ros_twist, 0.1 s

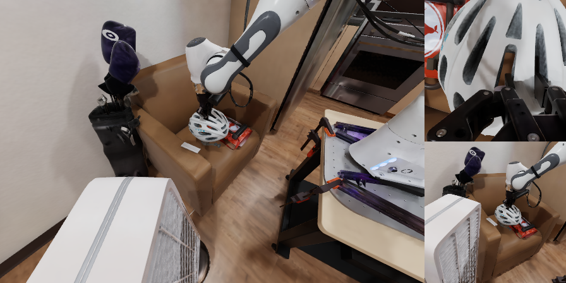R 686 42 55, -5 -12 -99, 4 99 -12, 27. Camera 390 549 534, 31 -57 -76, -88 -47 0

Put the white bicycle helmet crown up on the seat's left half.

twist: {linear: {x: 0.008, y: 0.047, z: -0.067}, angular: {x: -0.05, y: 0.04, z: -0.02}}
gripper: {position: 0.000}
